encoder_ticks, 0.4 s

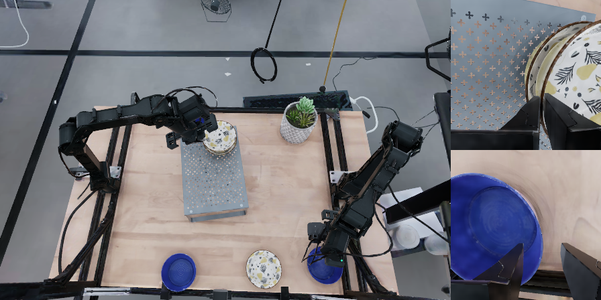R joints 62 71 36 -40 -7 68, -202 -358 63, -25 3 -97, 96 -12 -25, 29. L joints 19 98 93 -61 0 -87, 111 70 221, 11 -39 -92, 25 -88 40, 3. Camera -308 -45 1053, 42 4 -91, 4 -100 -3
2759,2861,2453,1590,1970,2819,29,2269,3168,3103,1358,2045,1053,3

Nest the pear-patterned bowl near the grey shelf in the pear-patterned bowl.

2760,2880,2433,1628,1969,2820,26,2269,3169,3070,1386,2043,1054,0
